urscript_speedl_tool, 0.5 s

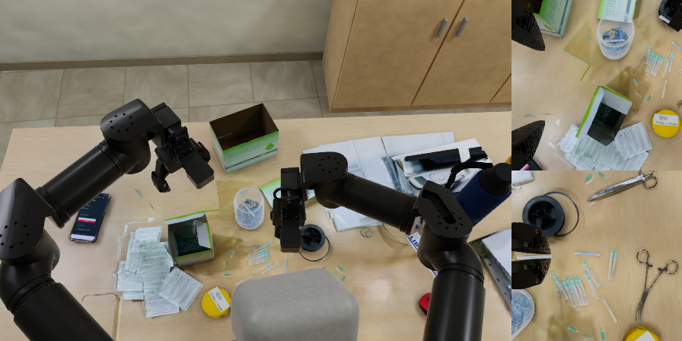R 73 1105 408, -1 99 -10, -100 0 3, 5. L -188 961 510, 0 100 0, -78 0 -63, 92. Camera 1196, -1 87 49, 100 1 0

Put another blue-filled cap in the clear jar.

speedl(in_tool([-0.046, 0.069, -0.080, -0.11, 0.18, 0.67]), a=5) # right
rq_move(255) # right
speedl(in_tool([0.000, 0.000, 0.000, 0.00, 0.00, 0.00]), a=5) # left
rq_move(1) # left
